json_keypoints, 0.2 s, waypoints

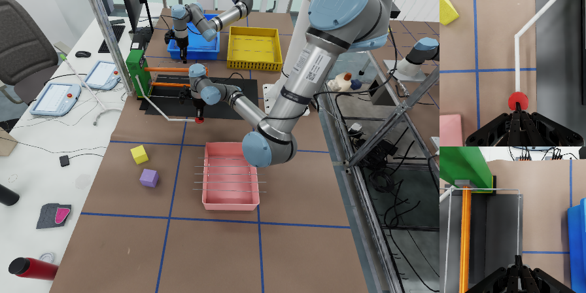R 641 -171 134, -1 1 -100, -2 -100 -1, 4. L 505 258 77, 0 0 -100, -3 -100 0, 0. Camera 386 1100 1007, 1 -58 -82, -100 -4 2
{"right": {"points": [642.4, -171.8, 253.9, 641.7, -159.0, 134.0, 641.1, -182.8, 133.8]}, "left": {"points": [505.3, 257.8, 196.8, 505.2, 247.8, 76.8, 505.8, 267.8, 76.8]}}

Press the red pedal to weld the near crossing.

{"right": {"points": [594.2, -171.1, 261.5, 593.5, -160.1, 141.5, 593.0, -180.4, 141.4]}, "left": {"points": [478.9, 302.7, 262.7, 478.7, 285.1, 142.7, 479.7, 320.1, 142.7]}}
